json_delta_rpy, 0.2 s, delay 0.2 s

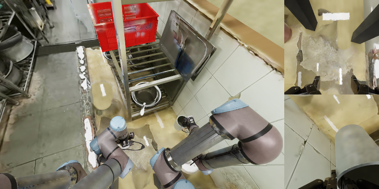R 417 -484 465, 57 -20 -79, 35 94 1, 8. L 281 62 568, -12 -3 -99, -27 96 0, 62. Camera 133 -9 1432, 53 -8 -85, -8 -100 4

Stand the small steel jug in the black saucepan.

{"right": {"grip": 0.00}, "left": {"position": {"x": 0.0, "y": -0.4, "z": 0.0}}}
